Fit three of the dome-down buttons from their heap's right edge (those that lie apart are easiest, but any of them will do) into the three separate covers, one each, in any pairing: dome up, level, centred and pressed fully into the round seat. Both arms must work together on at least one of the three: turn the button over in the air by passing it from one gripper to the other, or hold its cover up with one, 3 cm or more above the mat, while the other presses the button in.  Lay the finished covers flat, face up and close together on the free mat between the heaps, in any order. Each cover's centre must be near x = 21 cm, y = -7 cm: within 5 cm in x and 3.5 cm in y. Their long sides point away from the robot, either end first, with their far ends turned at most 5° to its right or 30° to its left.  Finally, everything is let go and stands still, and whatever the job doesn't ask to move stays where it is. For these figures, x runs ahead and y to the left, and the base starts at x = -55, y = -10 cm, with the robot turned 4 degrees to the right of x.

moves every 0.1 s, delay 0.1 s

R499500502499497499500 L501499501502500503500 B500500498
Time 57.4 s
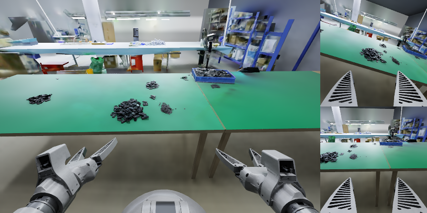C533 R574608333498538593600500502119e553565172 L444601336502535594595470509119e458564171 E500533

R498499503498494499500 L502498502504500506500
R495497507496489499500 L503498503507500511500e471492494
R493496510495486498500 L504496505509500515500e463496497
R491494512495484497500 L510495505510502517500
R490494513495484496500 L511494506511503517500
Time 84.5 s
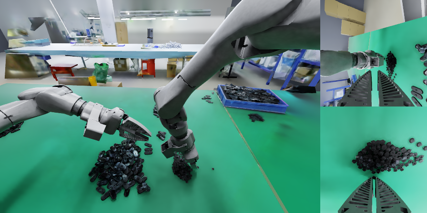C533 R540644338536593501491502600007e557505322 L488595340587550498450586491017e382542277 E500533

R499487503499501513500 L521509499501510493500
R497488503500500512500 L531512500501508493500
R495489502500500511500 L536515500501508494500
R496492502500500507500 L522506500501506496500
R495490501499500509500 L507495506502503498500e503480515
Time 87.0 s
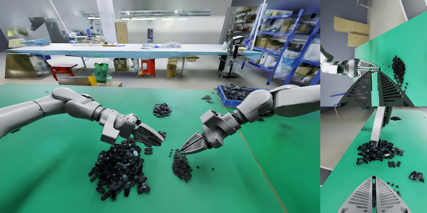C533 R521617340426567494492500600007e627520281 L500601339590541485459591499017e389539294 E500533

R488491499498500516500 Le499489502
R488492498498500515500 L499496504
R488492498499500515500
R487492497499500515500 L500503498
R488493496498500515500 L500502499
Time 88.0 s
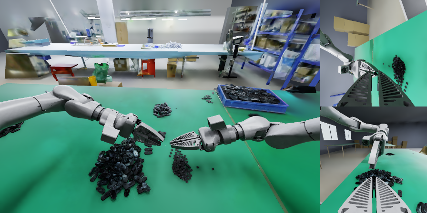C533 R510607342403523494494500600007e623539285 L500600339590541485459591499017e389535295 E500533

R493498495499500507500 L500502499
R493495498500500507500 Le499491501
R494496498500499507500 Le499490502
R494497498500499507500 L500496503
R495498498500500505500e496513499
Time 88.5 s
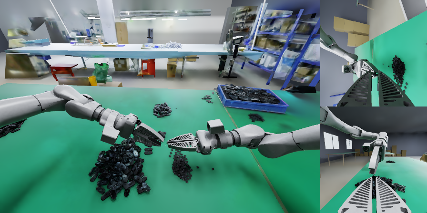C533 R506605341401508494494500600007e620548288 L500601339590541485459591499017e389533296 E500533

R496498497499500504500
R496498497499500504500
R496497499500500504500
R497497499 Le500492501
R499498499 Le500493501
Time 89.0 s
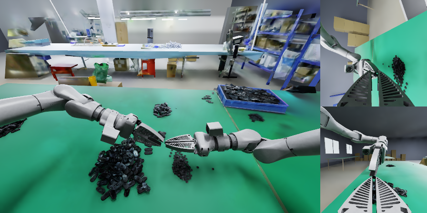C533 R504605340400502494494501600007e618552288 L500601338590541485459591498017e389532296 E500533

R500497500 L500497504
R500497501
R500498501 L500503498
L499502498
hold
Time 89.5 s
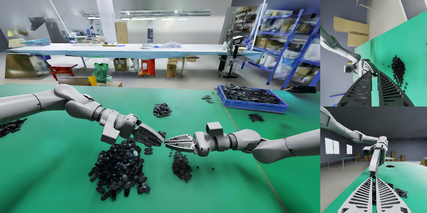C533 R504604340400501494494500600007e618553288 L500601339590541485459591499017e389531296 E500533

hold
hold
hold
L503502501
L506503501
L507502500
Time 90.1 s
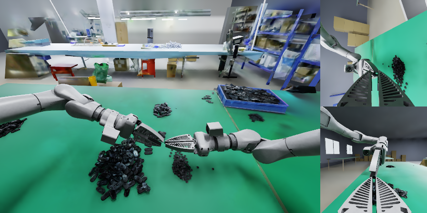C533 R504604340400501494494500600007e617553288 L500601339590541485459591499017e389531296 E500533

L505501499
L506500499
L507500499
L507500499e501495502
L507501499e501494502
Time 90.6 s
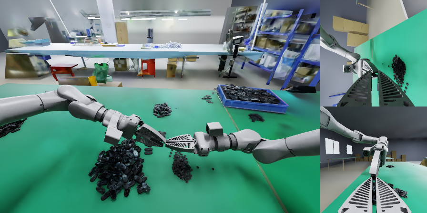C533 R504604340400501494494500600007e617553288 L502603339590541485458591498017e390531297 E500533

L504497502
L502498501
hold
hold
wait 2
L501500500500499500490
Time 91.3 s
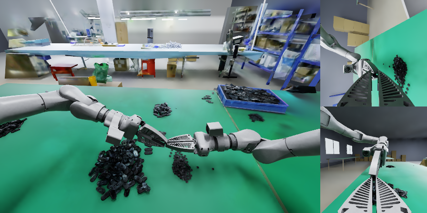C533 R504604340400501494494500600007e617553288 L504602339590541485459591498017e391530298 E500533

L501500500500499500490
hold
hold
hold
hold
hold
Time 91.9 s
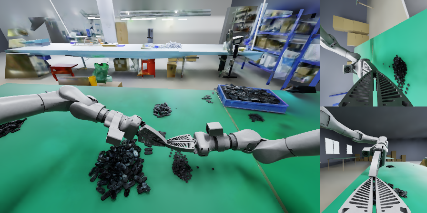C533 R504604340400501494494500600005e617553288 L504603339590541486458591498007e390530298 E500533

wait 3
R500500500500500500509
R500500500500500500509
R500500500500500500506
hold
hold
